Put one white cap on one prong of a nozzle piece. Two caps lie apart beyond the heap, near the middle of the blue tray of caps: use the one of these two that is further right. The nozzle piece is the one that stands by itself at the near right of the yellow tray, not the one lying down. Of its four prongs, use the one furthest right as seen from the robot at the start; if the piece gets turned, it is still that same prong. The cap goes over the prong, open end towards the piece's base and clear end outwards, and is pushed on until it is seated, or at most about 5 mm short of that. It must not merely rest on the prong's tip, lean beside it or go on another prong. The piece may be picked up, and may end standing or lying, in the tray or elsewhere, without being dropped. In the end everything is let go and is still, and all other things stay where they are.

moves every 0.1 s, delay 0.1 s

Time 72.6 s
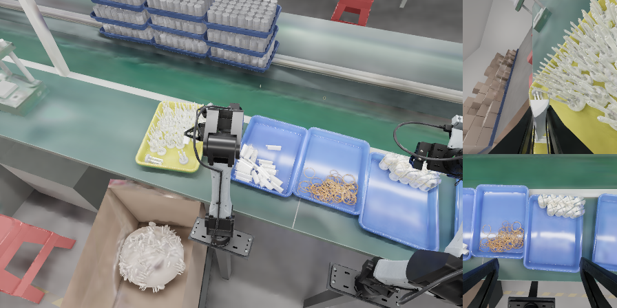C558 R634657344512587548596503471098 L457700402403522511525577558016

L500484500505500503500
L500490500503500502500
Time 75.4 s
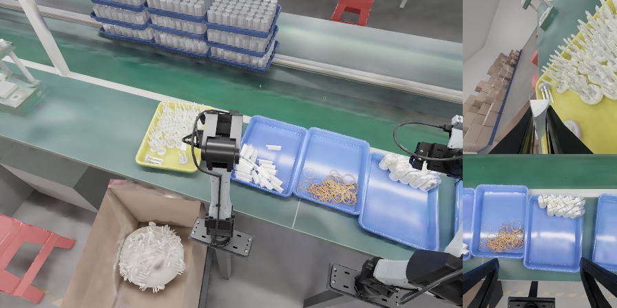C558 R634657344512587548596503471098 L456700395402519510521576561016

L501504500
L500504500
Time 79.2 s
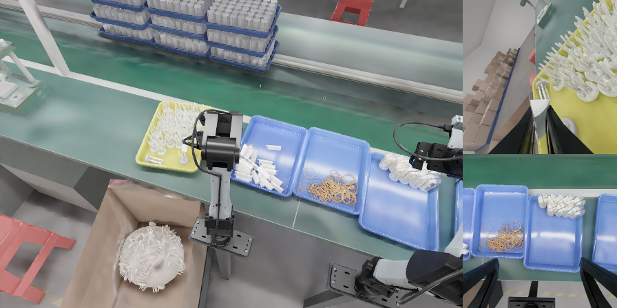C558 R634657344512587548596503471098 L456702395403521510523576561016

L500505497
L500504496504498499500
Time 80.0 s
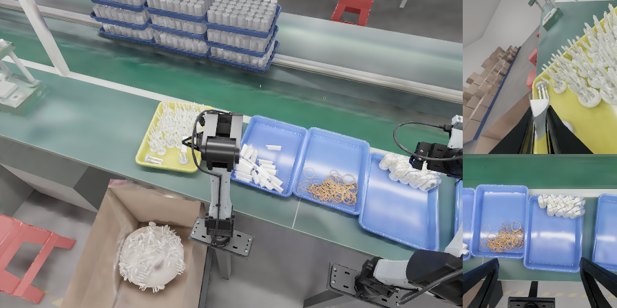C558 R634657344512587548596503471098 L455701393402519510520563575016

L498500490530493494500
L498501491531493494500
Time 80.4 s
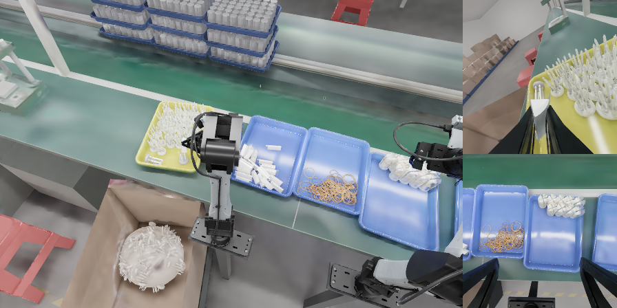C558 R634657344512587548596503471098 L455700390402518510517540590016

L497501487531493494500
L498503488531493494500
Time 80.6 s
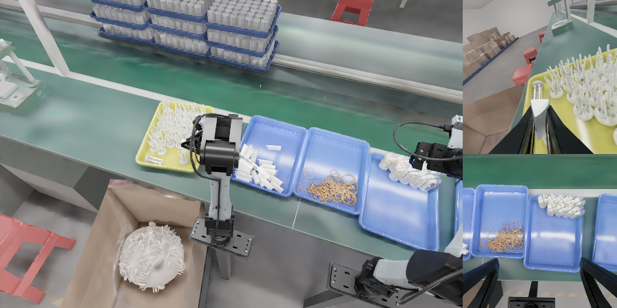C558 R634657344512587548596503471098 L455700388402518510514526596016

L498504488531493494500
L498504491523494495500
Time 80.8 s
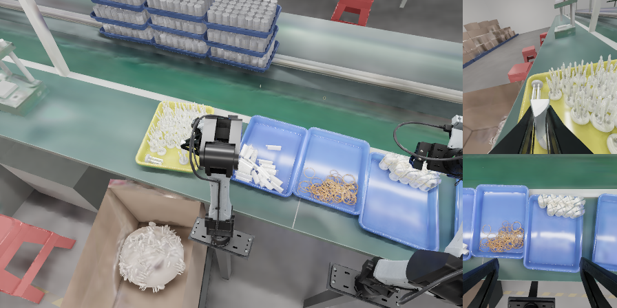C558 R634657344512587548596503471098 L455700387402518510512512599016

L498504493514496495500
L498503495507497496500
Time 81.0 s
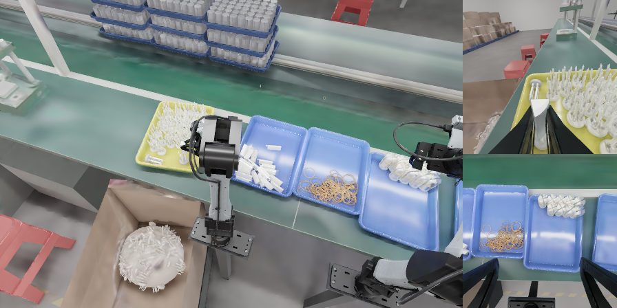C558 R634657344512587548596503471098 L455700386402518510510502599016

L498503495503498497500
L499504495501499497500
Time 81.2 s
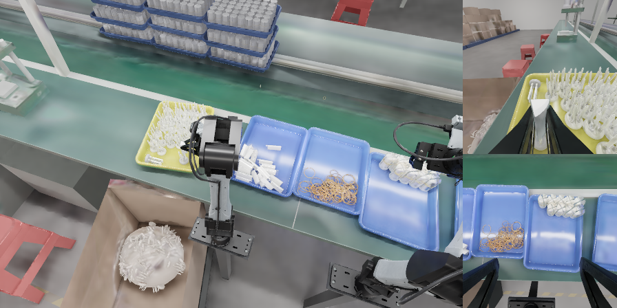C558 R634657344512587548596503471098 L455700386402518510509499600016

L499504495500499497500
L499504496500499497500
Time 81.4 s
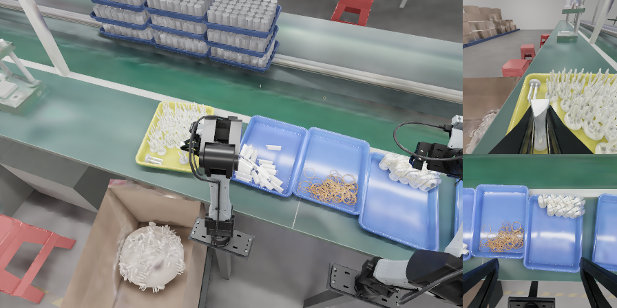C558 R634657344512587548596503471098 L455700386402518509509498600016

L499503497
L500502498
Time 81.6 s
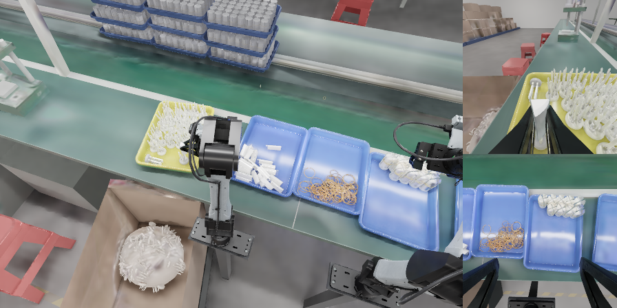C558 R634657344512587548596503471098 L454701385402520509508498600016

hold
hold
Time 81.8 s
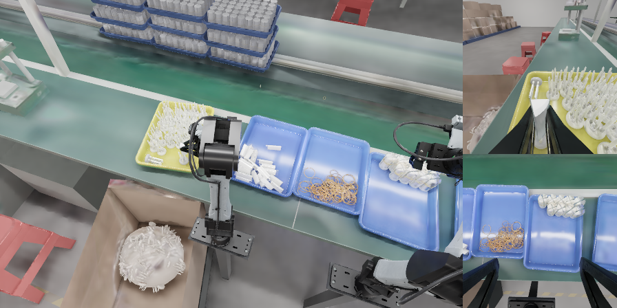C558 R634657344512587548596503471098 L454701385402520508508498600016

hold
hold
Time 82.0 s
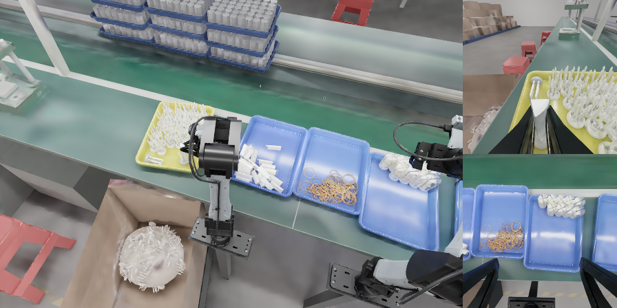C558 R634657344512587548596503471098 L454701385402521508508498600016

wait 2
L500503501
L500506501
L500511501500500501500
L501515501
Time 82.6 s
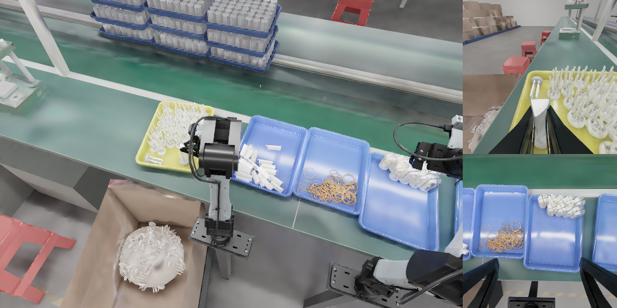C558 R634657344512587548596503471098 L454702384402521508508498600016

L501519502500499502500
L501522502
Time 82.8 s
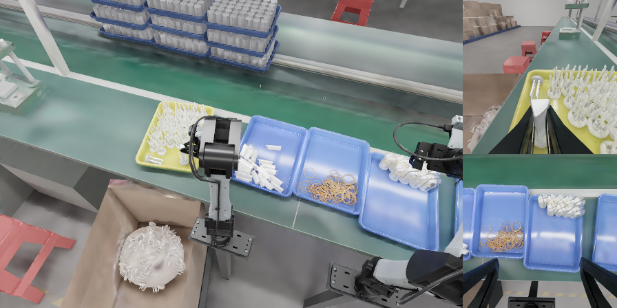C558 R634657344512587548596503471098 L454703384402521508508498600016

L501522502
L501517503501499502500
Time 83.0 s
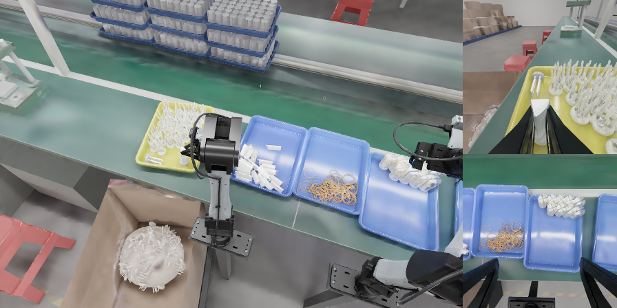C558 R634657344512587548596503471098 L454707384402520507507499600016

L501513503
L501512503
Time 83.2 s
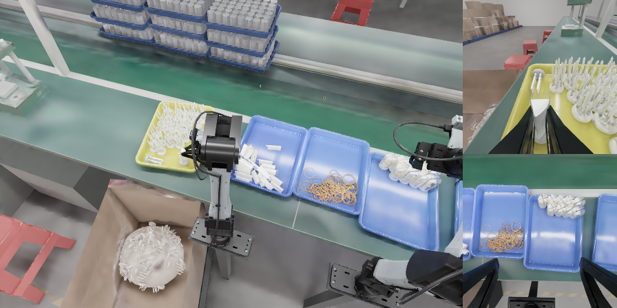C558 R634657344512587548596503471098 L454709384402520506506498600016

L501511504
L501509504
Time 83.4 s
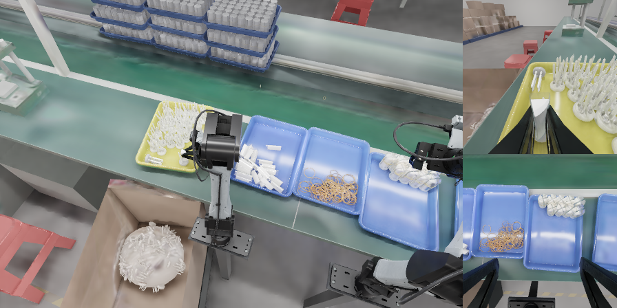C558 R634657344512587548596503471098 L454710384402520506506498600016

L501510504500500502500
L501510504
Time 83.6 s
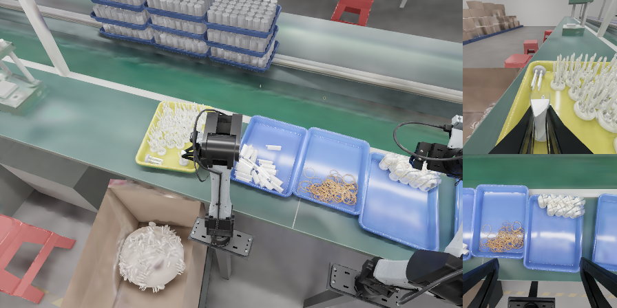C558 R634657344512587548596503471098 L454711383402520506505498600016

L501509504
L501508505
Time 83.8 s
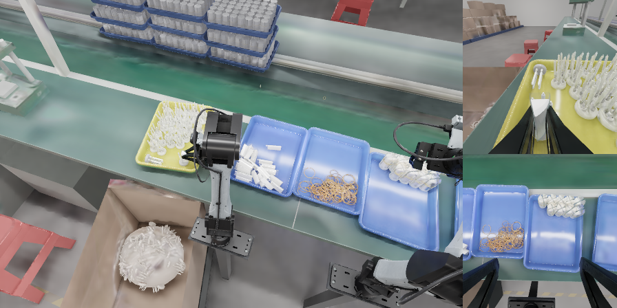C558 R634657344512587548596503471098 L454712383402520505505499600016

L501505505
L501505505
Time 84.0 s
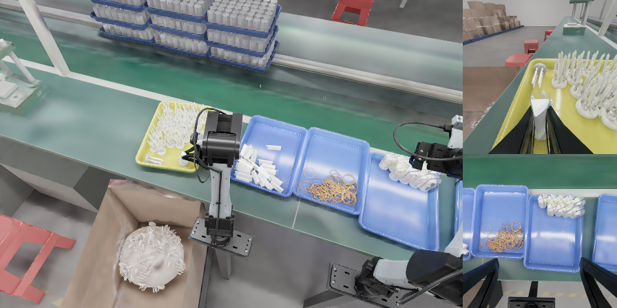C558 R634657344512587548596503471098 L454713383402520505505498600016

L501504505
L501504505
L501504505
L501504505
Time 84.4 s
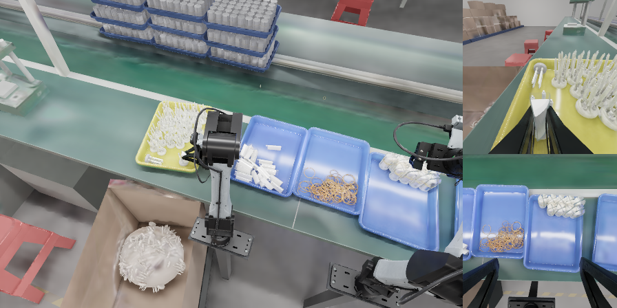C558 R634657344512587548596503471098 L454713383402520505505498600016

L500503505
L500500504
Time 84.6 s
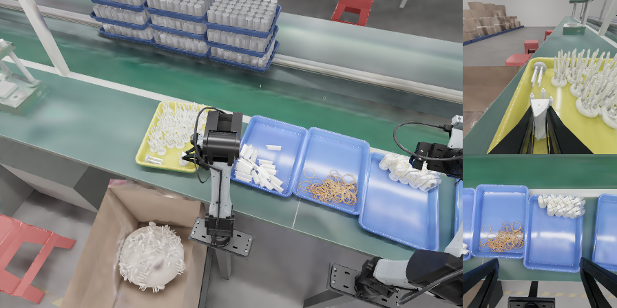C558 R634657344512587548596503471098 L454714384402519505505499600016

L500500502
hold
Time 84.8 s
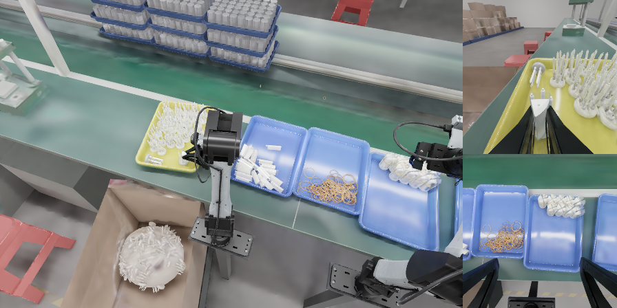C558 R634657344512587548596503471098 L454714384402519506505498600016

hold
hold
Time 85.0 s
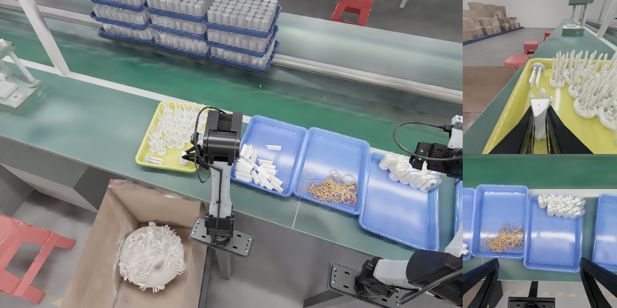C558 R634657344512587548596503471098 L454714384402519506505497600016

L500501500
L500502500
L500503500499499500500
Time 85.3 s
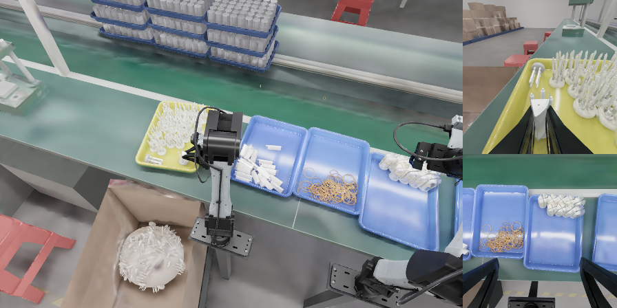C558 R634657344512587548596503471098 L454714384402518506505497600016

L500503500
L500503499
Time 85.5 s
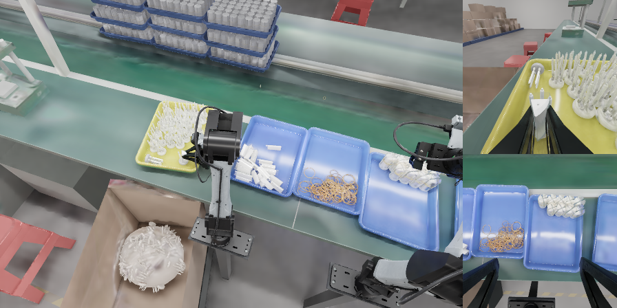C558 R634657344512587548596503471098 L454714386402517506505497600016

L500504495
L500504495
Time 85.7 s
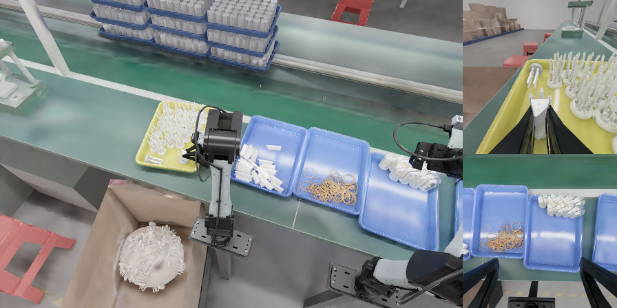C558 R634657344512587548596503471098 L454714386402517506505496600016

L500503495
L500503495497500499500
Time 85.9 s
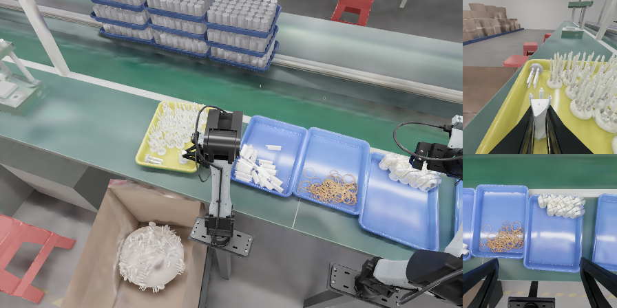C558 R634657344512587548596503471098 L454714385402517506505496600016

L500503496497500499500
L500503496
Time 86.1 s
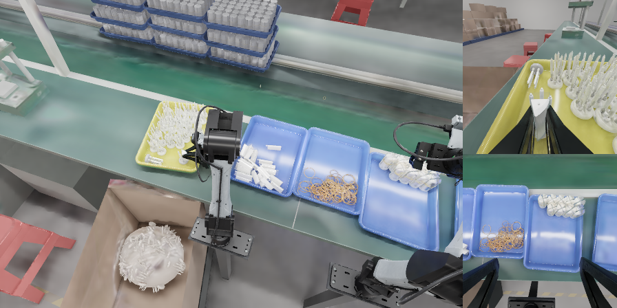C558 R634657344512587548596503471098 L454714385402517505505496600016

L500503496
L500503496
L500503496
L500503496
L500503497
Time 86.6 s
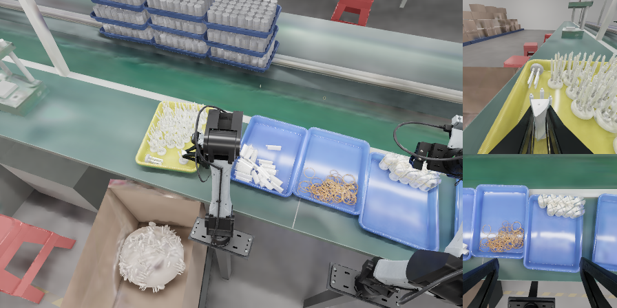C558 R634657344512587548596503471098 L454714385402516506505496600016

L500503498
L500504498
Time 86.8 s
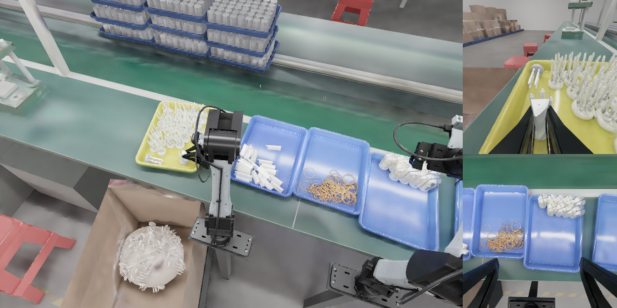C558 R634657344512587548596503471098 L454713385401516506505497600016

L500503498
L500503499
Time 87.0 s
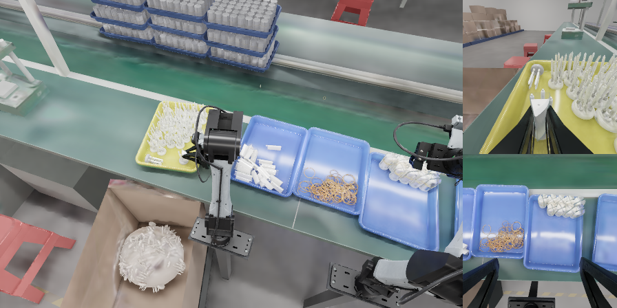C558 R634657344512587548596503471098 L454713385401516506505497600016

L501503499
L501503499
L501503499
L500503499
L500503499
L500503499
L501502499
L501503499
L501502499
L500502499499499498514
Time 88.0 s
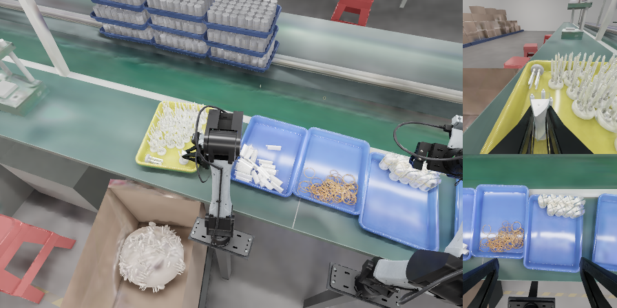C558 R634657344512587548596503471098 L454713385401516506505497600016

L500502499499499499507
L500503501
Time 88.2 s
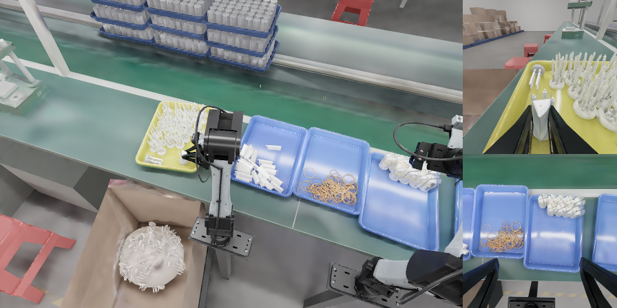C558 R634657344512587548596503471098 L454713384401516505505500600026

L501503503
L501503503
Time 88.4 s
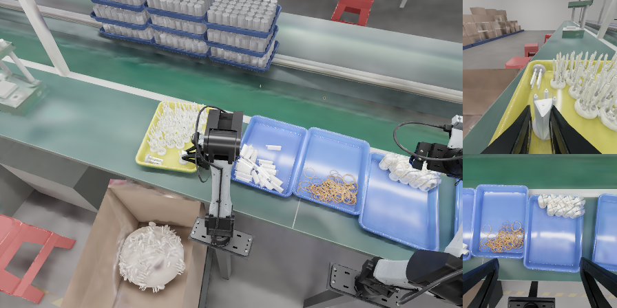C558 R634657344512587548596503471098 L454713384401516505505499600023

L501503503
L500502503
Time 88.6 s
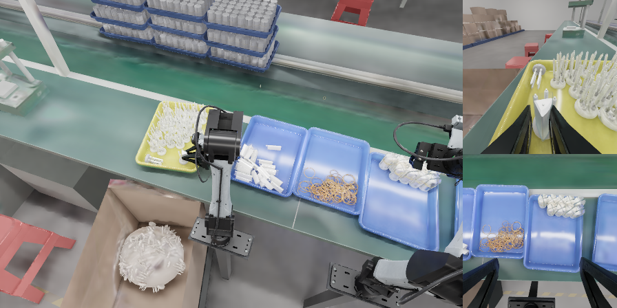C558 R634657344512587548596503471098 L454713384401517505505499600023

L503500502501501499500
L506499502501503499500
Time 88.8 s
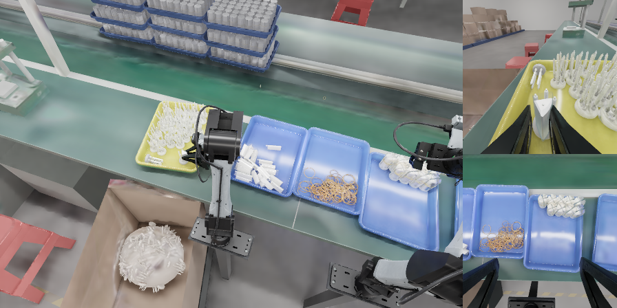C558 R634657344512587548596503471098 L454713384401517505505499600023

L509489502501505499511
L512479502501507499511
